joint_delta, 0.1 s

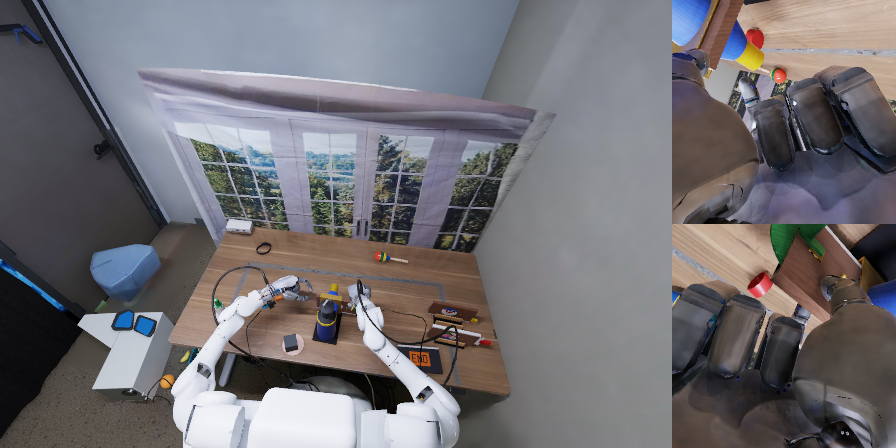R joints -40 -36 -41 -125 -69 -37 56, 528 -104 130, 3 2 -100, -99 16 -2, 10, tips -40 -159 223, -38 -176 223, -17 -148 123, 4 -150 118, 19 -160 112. L joints 41 40 24 -78 6 -32 -20, 552 84 147, -11 -76 -64, 99 -13 -1, 32, tips -69 139 224, -69 181 224, -34 144 124, -13 145 122, 3 152 113. Camera -98 -29 1280, 69 1 -72, 5 -100 4

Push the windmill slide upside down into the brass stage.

R506509492506492497505490t500500500i500500500l500500500 L500500500500500500500502t500500500i500500500
